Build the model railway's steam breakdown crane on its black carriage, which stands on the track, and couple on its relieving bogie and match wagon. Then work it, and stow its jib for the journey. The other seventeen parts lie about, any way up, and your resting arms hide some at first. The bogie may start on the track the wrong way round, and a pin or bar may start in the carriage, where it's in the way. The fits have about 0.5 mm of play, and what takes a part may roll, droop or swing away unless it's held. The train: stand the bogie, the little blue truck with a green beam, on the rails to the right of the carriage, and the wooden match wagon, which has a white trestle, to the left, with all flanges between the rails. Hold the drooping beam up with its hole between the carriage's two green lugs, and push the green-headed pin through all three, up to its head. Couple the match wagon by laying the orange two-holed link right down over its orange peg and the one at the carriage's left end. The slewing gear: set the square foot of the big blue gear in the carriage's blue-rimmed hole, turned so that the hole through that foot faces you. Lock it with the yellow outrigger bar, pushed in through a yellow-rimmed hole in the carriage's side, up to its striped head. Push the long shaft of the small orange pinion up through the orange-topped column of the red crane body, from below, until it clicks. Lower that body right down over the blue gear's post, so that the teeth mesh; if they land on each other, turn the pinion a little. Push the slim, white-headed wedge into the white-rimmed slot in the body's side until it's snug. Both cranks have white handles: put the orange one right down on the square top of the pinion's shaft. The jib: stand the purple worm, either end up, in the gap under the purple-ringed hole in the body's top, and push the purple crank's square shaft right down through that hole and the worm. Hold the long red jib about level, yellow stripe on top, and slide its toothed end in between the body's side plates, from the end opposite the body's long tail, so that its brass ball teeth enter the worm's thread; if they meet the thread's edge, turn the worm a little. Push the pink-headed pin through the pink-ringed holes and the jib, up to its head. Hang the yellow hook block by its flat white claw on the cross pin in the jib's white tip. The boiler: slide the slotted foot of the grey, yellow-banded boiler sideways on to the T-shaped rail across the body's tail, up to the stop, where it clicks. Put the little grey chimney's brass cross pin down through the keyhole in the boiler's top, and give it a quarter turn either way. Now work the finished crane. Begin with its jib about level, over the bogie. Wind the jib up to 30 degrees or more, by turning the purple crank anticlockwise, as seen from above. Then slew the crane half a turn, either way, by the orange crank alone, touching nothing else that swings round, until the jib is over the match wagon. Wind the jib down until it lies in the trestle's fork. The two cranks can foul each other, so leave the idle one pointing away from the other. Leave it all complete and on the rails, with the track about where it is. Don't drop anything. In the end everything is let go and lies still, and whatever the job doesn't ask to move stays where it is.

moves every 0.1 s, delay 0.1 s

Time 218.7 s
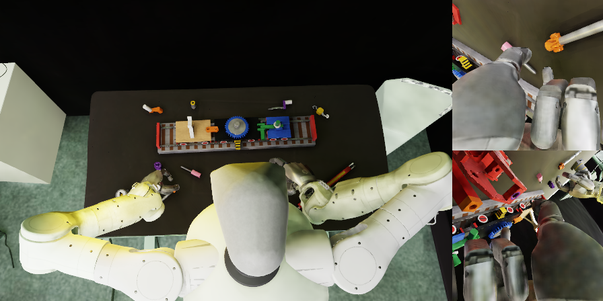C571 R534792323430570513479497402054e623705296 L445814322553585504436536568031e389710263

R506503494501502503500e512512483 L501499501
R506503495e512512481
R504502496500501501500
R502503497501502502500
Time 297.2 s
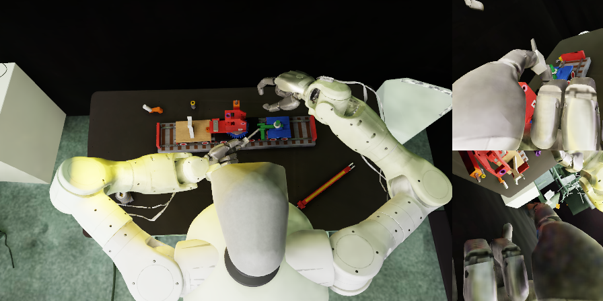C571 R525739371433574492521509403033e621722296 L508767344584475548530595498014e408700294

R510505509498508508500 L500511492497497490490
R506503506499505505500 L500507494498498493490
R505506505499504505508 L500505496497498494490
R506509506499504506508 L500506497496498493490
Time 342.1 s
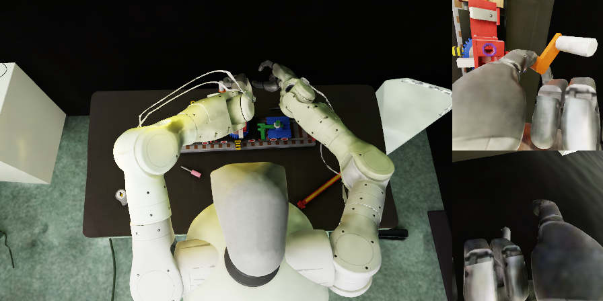C571 R524781415428564527458490410052e594736312 L498768389451581533555499583015e452682309

L505502500501502502490
L504502500e496507503
L503502500501502501490e494509503
L502502500
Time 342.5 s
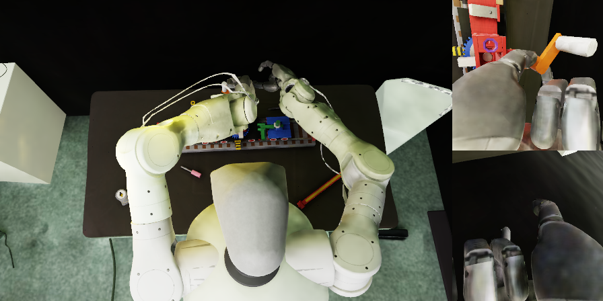C571 R524781414428564527458490410052e594736312 L500769389450579535557500582015e452683310

L503501499500502501490
L503501499
L503502500501502501490e496507502
L503502500e495509503
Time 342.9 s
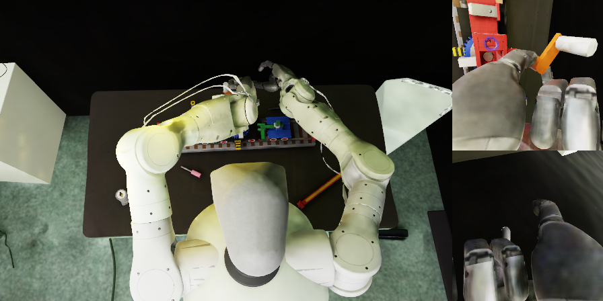C571 R524781414428564527458490410052e594736312 L502769388450578537560500580015e452685311

L502502499
L503501500500501501490
L503501500501502501490
L503502499
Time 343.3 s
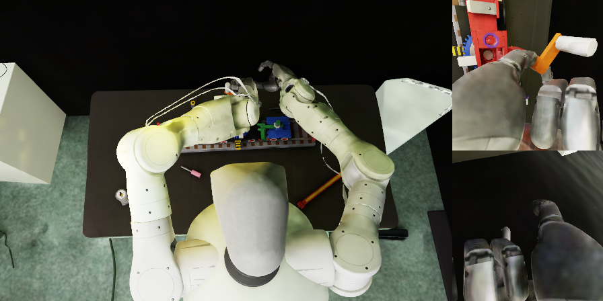C571 R524781414428564527458490410052e594735312 L503770388450578538561501579015e451687311

L503502500501502501490e496508502
Re500495502 Le495508502
Re500495502
hold
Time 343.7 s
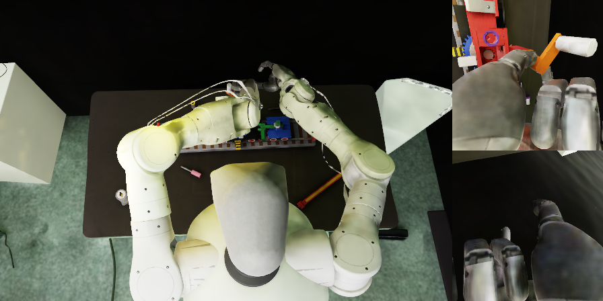C571 R524781414428564527458490410052e594735312 L504771388450577539562501578015e450689312

hold
hold
hold
hold
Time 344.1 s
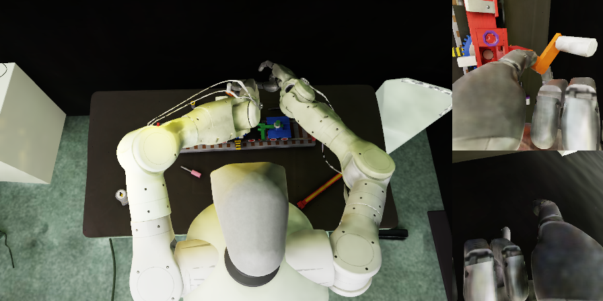C571 R524781414428564526458490410052e594734312 L504771388450577539562500578015e450689312

hold
hold
L499501501500504499490
L499502501501509498490
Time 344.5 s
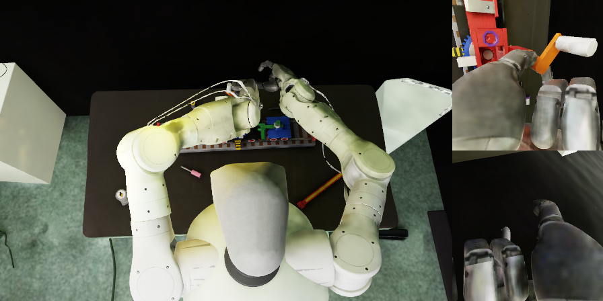C571 R524781414428564527458490410052e594734312 L504771388451577541564500577015e449688312

L498502501501510498490
L498502501501510498490
L499501501501506499490
hold
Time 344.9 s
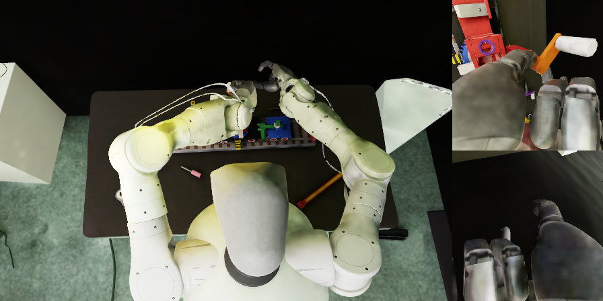C571 R524781414428564527458490410052e594734312 L503772389459578548573497568015e446688311

hold
hold
L501501500501501499490
L501502500503501498490
L500502500
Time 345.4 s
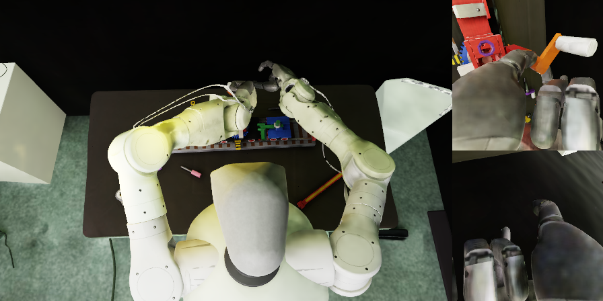C571 R524781414428564527458490410052e594734312 L503772389460577550574495567015e445688311

L500503500
L500503500
L500503500
L501503500
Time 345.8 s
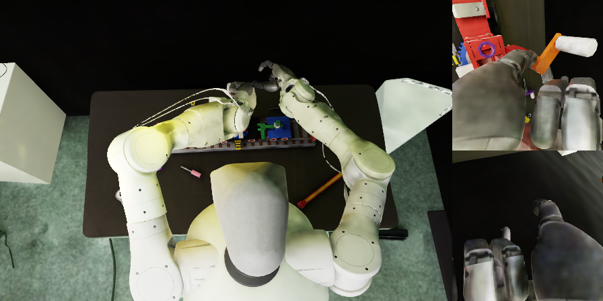C571 R524781414428564527458490410052e594734312 L503773388460577550574495567015e445689311

L501504500
L500503500
L500503500
L500503500
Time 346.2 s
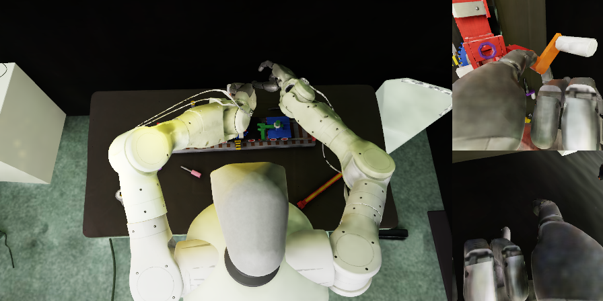C571 R524781414428564527458490410052e594734312 L503774388460577550574495567015e445690311

L500504500e496507501
L501504501e496507501
L500504500
L500503500
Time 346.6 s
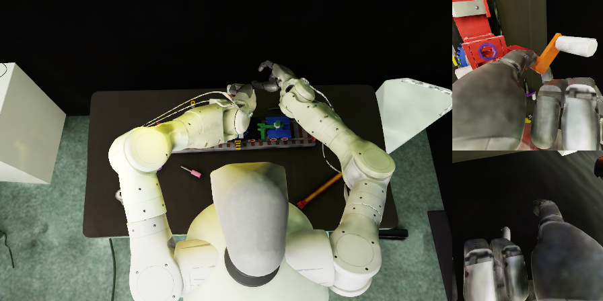C571 R524781414428564527458490410052e594734312 L503776388460577550574494567015e444692312

L500503500
L500503500
hold
hold
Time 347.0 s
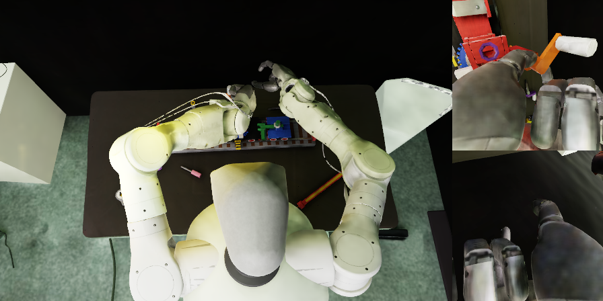C571 R524781414428564527458490410052e594734312 L503777389460577550574494567015e445692312

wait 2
L500501500500501500514
hold
L500500499499500500496
L500501499499500500488
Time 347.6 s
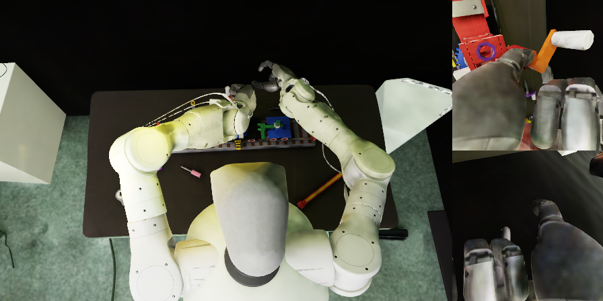C571 R524781414428564527458490410052e594734312 L503777389461577551574494567019e445692312

L500501499500500500495
hold
hold
hold
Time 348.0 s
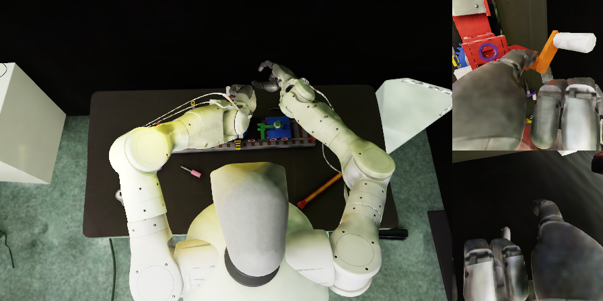C571 R524781414428564527458490410052e594734312 L503777388461577551574494567017e444692312

L500500500500500500508
L499499500500500500508
L499498500500500500513
L498497500500500500511
L498493500499500500506
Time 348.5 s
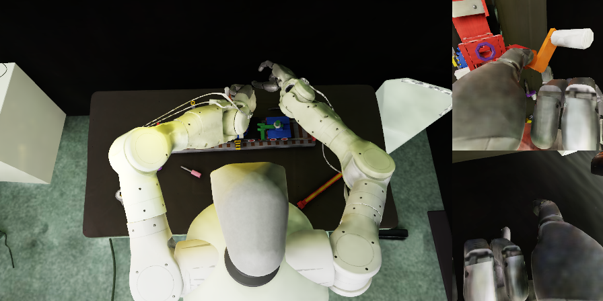C571 R524781414428564527458490410052e594734312 L503776388461577551574494567028e444691312

L498489501
L498483502
L497479503
L498487502
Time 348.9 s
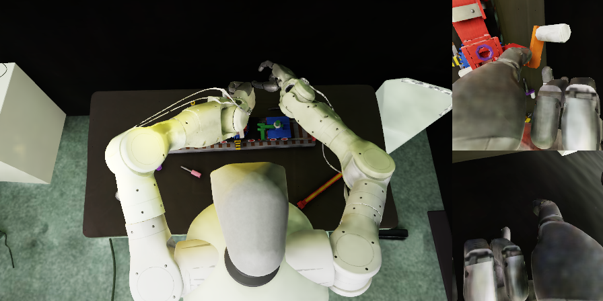C571 R524781414428564527458490410052e594734312 L502770389461577550575495566029e443689311

L499496501
hold
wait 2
L493482496500498498500
L487466492500496497500
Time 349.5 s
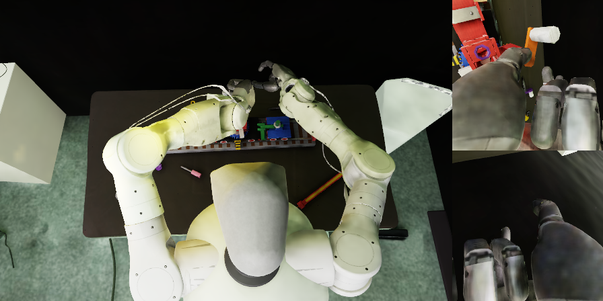C571 R524781414428564527458490410052e594734312 L501767388461578549574494567029e440686309

L486473494499495495500
L488488494498494493500
L488494494498493492500
L491494496499494494500
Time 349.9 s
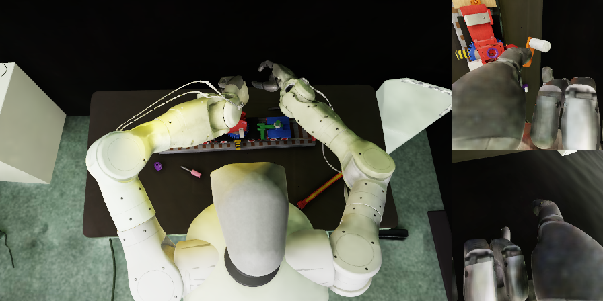C571 R524781414428564527458490410052e594734312 L496759385465582544567489574029e433683305

L490496495499495495500
L489497494499494494500
L488498494499494493500
L488498493499494493500
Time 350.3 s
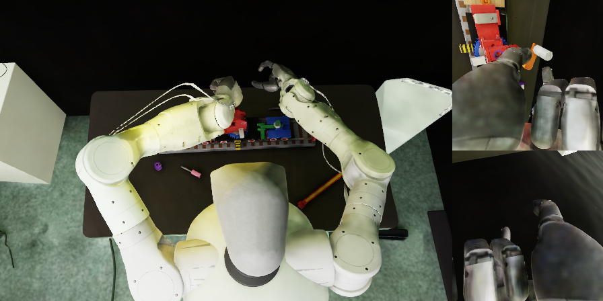C571 R524781414428564527458490410052e594734312 L491758382468586540559485579029e427683303

L491498496499496496500
L491499496499496496500
L489500493499496495500
L488501493499495495500
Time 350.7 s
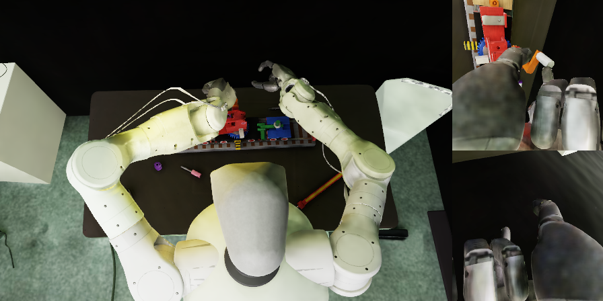C571 R524781414428564527458490410052e594734312 L487758379472589537553482583029e421684300

L488501494499495495500
L488501494499495494500
L493500496500497496500
L493500496500497497505
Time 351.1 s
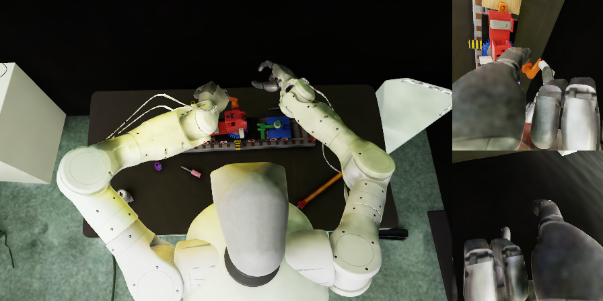C571 R524781414428564527458490410052e594734312 L483759376476591534546480586029e416686297

L490502495499496496505
L488502494499496495500
L488503493499496495500
L488503493499495495500
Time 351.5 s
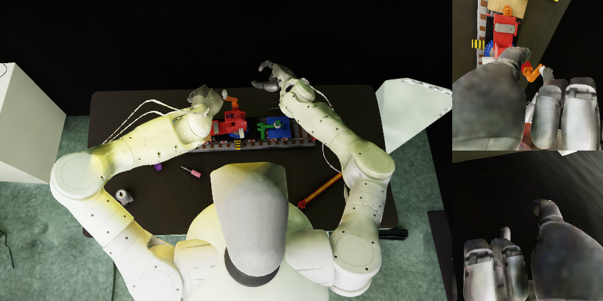C571 R524781414428564527458490410052e594734312 L479760374480593532540478589033e411688293

L489502494499496496500e486510492
L489503495499496496500e486510491
L488504494499496496500
L488504493500496496500
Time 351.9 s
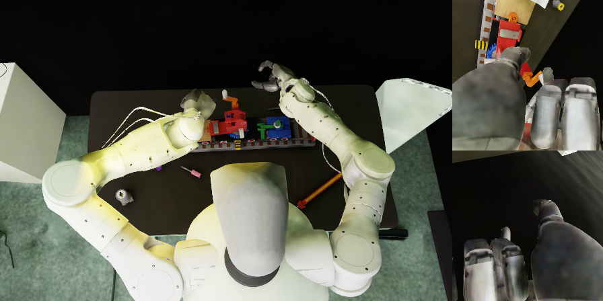C571 R524781414428564527458490410052e594734312 L474761371484594530534477591033e406691289

L488504494500496496500
L488504494499496495500
L488504494499496495500
L491503495499497497500
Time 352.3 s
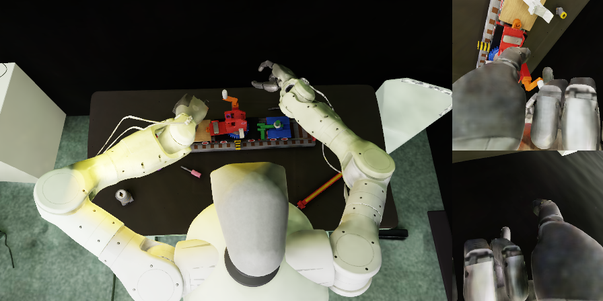C571 R524781414428564527458490410052e594734312 L469763368489595528527476593033e402693285

L492503495499497497500
L490504495500496496500
L488505494500496496500
L488505494499496496500
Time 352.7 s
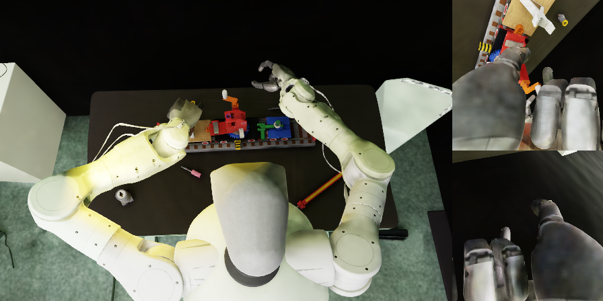C571 R524781414428564527458490410052e594734312 L465765365492596527521475595033e399695281

L489505494499496496500
L489506494499496496500
L490505495499497497500
L490505494499497497500e491510488
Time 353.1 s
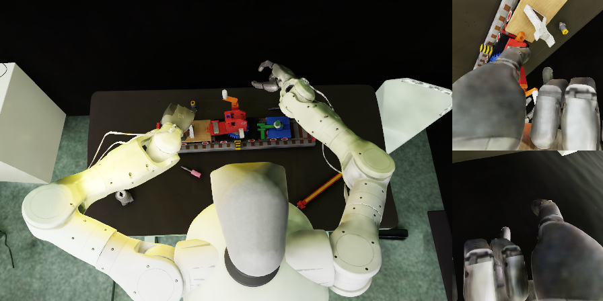C571 R524781414428564527458490410052e594734312 L461767362496597525515476596033e395698276

L490505494500496496500e491511487
L489506494499496496500
L489506494499496496500
L489507493499496496500
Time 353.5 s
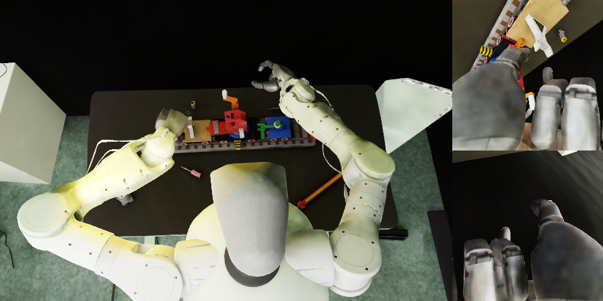C571 R524781414428564527458490410052e594734312 L457770359500597524508476597033e392701271

L489506494499496496500
L489505495500497496500
L490506494500497496505
L490507494499496496505
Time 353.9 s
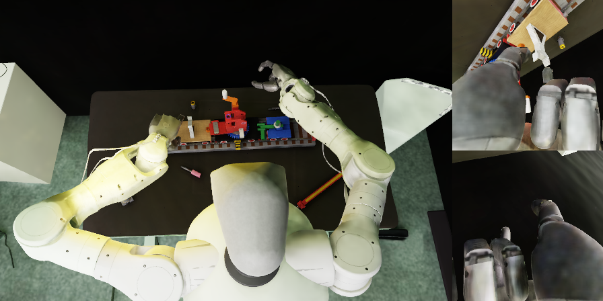C571 R524781414428564527458490410052e594734312 L452772357505597523502477597035e390703266

L490507494499496496500
L489507494499497496500
L489507494499497496500
L489507494499496496500
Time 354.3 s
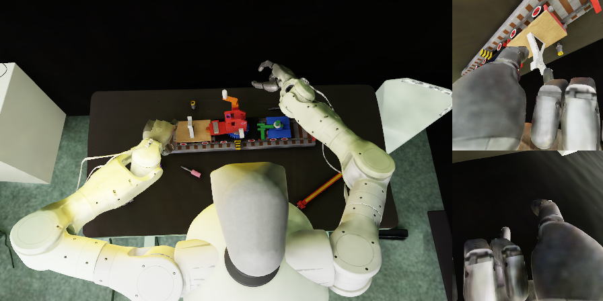C571 R524781414428564527458490410052e594734312 L448775354510597522495478598037e389705261

L491507494499496496500
L491507494499497496500
L491508494499497496500
L490508495500496496500
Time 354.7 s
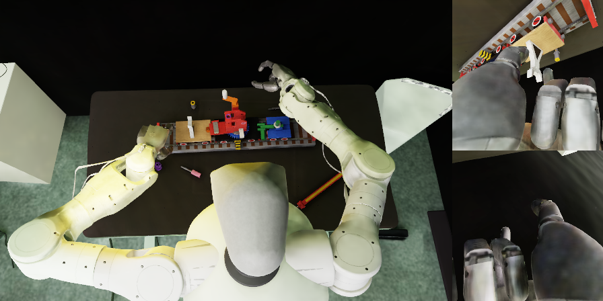C571 R524781414428564527458490410052e594734312 L444779351514597521489480597037e387707257

L490508495499496496500
L490508494499496496500
L490508494499496496500
L491507495499497497500
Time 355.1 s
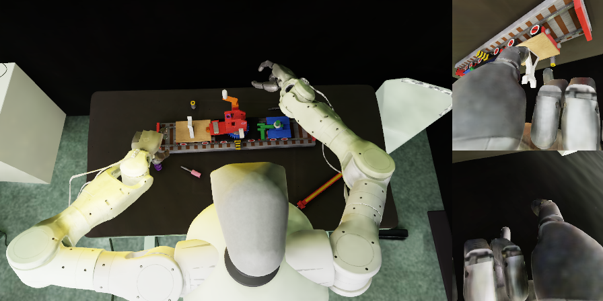C571 R524781414428564527458490410052e594734312 L440782348519596521482482597037e387709253

L492508496499497497500
L492509495499496496500
L491509495499496495500
L491509495499496495500
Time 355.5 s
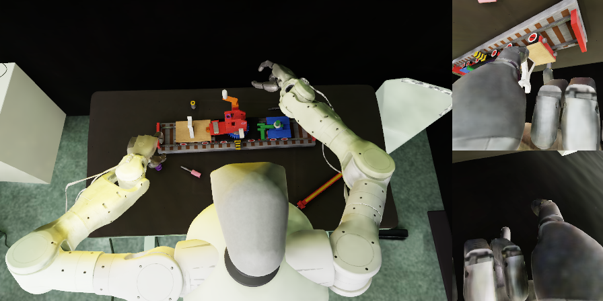C571 R524781414428564527458490410052e594734312 L437786346523595521476485596037e386710250

L491509495499496496500
L491509494499496496500
L494506496500497497500
L494507497500497497500
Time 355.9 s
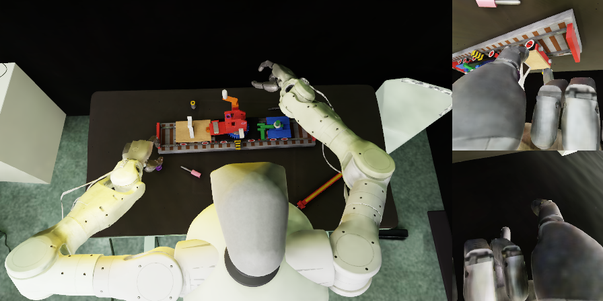C571 R524781414428564527458490410052e594734312 L433789344527594521471487595037e386711247

L493509496499496496500
L492511495499496495500
L492511496499496495500
L492511496499495495500
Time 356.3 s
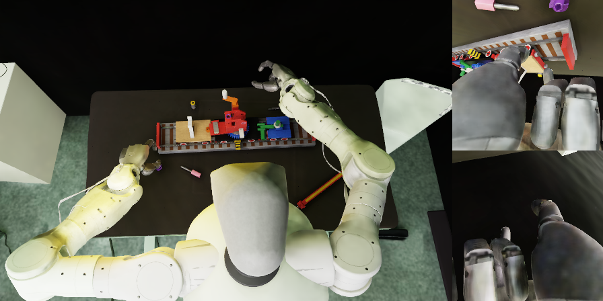C571 R524781414428564527458490410052e594734312 L430793342533592522464490593037e386711246

L493508496499496496500
L494509496499496496500
L494511497499496495500
L494512496498496495500
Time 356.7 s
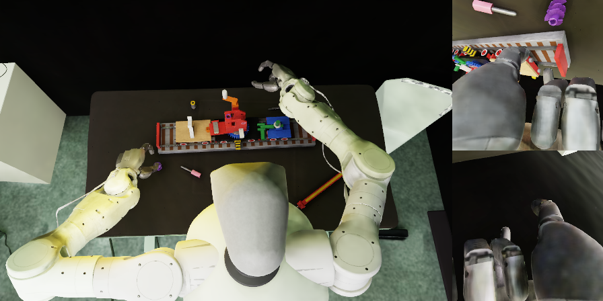C571 R524781414428564527458490410052e594734312 L428798340537590523458494590037e386711246

L494512496499495495500
L495511497499495495500
L497507498499497497500
L499506499
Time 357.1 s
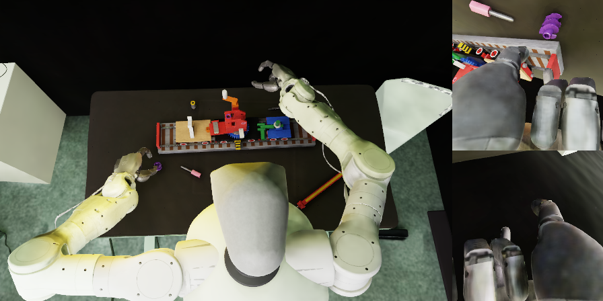C571 R524781414428564527458490410052e594734312 L425802339542588524452499588037e386712248

L499508500
L499509500
L499508499
L500507499
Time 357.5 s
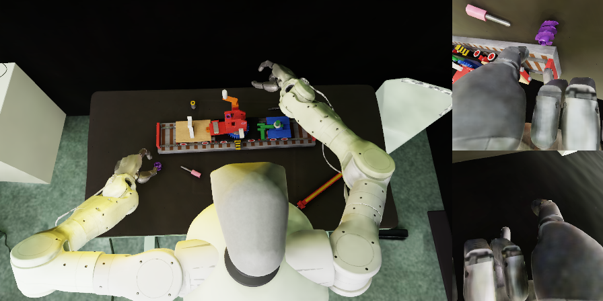C571 R524781414428564527458490410052e594734312 L425805338542588524452499588037e386712250

L500506500
L500506500
L499505500500500499500
L499504500
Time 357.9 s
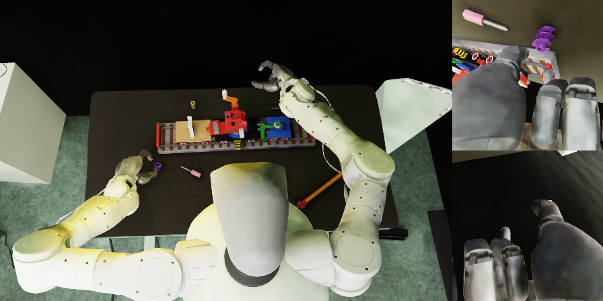C571 R524781414428564527458490410052e594734312 L425808338542587524452499588037e387712252

L500504500
L500504500
L500504500
L500503500
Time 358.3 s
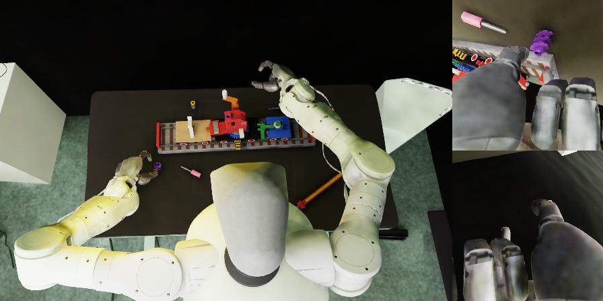C571 R524781414428564527458490410052e594734312 L425810338542587524452499588037e387712254

L500503500
L500503500
L500504500
L499504500
